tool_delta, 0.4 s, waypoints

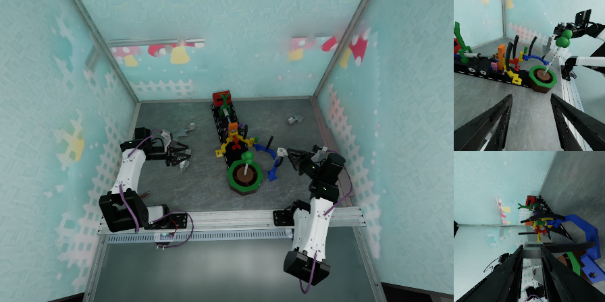R 256 718 380, -54 28 79, 29 95 -14, 25. L -184 729 394, 92 33 22, 31 -27 -91, 57. Camera 953, -1 88 48, 100 1 0

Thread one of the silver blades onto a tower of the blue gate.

R500498499500501498475 L501500500499500500501
